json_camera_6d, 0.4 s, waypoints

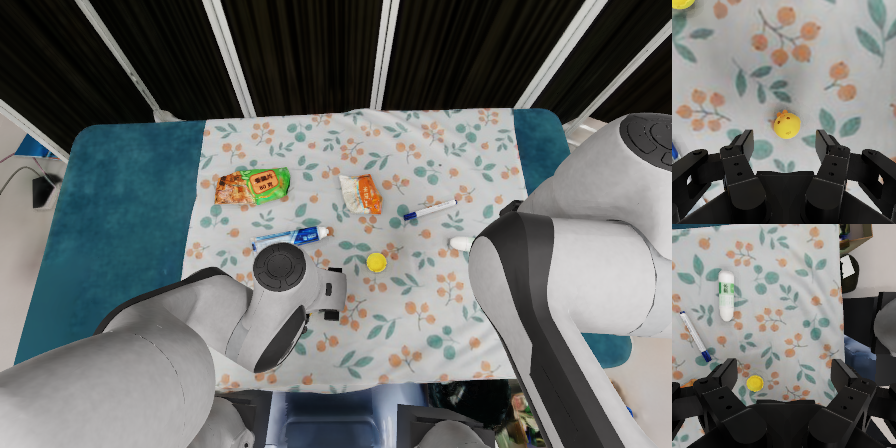R 263 66 575, 3 39 92, -9 92 -39, 85. L -66 171 779, 2 35 93, -7 93 -35, 58. Camera 870, -1 -37 -93
{"right": {"position": [0.263, 0.066, 0.575], "rotation": [0.996, 0.066, -0.062, -0.085, 0.916, -0.391], "gripper": 0.085}, "left": {"position": [-0.066, 0.171, 0.779], "rotation": [0.997, 0.060, -0.047, -0.073, 0.933, -0.352], "gripper": 0.058}}

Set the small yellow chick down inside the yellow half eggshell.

{"right": {"position": [0.263, 0.066, 0.575], "rotation": [0.996, 0.066, -0.062, -0.085, 0.916, -0.391], "gripper": 0.085}, "left": {"position": [-0.063, 0.184, 0.805], "rotation": [0.998, 0.057, -0.041, -0.067, 0.931, -0.360], "gripper": 0.058}}
